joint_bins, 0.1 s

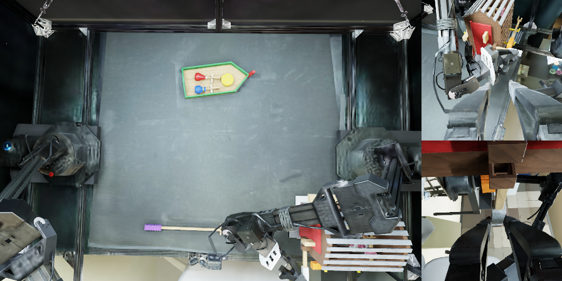R joints 22 38 1 66 115 134, -302 -221 168, -55 -84 0, 0 -1 100, 13. L joints -51 30 -34 -117 -77 102, -310 -22 317, 33 -85 -42, -93 -36 1, 23. Camera -6 -1 870, 7 2 -100, 2 -100 -2

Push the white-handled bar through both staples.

128 128 129 127 128 127 0 128 128 128 128 128 128 91
